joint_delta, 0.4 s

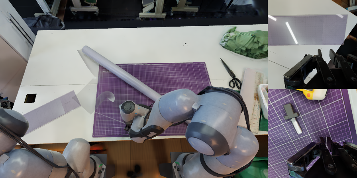R joints 22 14 28 -148 -21 159 0, 262 49 18, 0 -1 -100, -93 37 -1, 14. L joints 74 11 -19 -117 4 127 24, 325 782 194, 0 0 -100, -49 87 -1, 27. Camera 8 32 1056, 45 -1 -89, -3 -100 0

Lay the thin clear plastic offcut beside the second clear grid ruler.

R508520488504487516522487 L500500500500500500500499
